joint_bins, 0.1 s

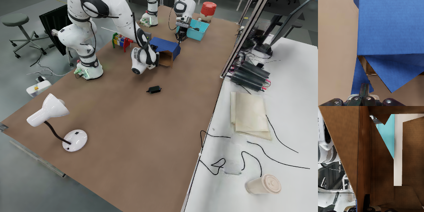R joints -7 31 26 -140 102 105 -81, 367 -120 149, -1 100 0, 0 0 -100, 4. L joints -18 26 -21 -118 -45 156 93, 503 87 116, 2 -55 -83, -100 -3 0, 0. Camera 844 -1147 858, -21 55 -81, 90 44 6

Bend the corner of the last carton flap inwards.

128 128 128 128 128 128 128 0 129 127 129 129 129 125 128 0
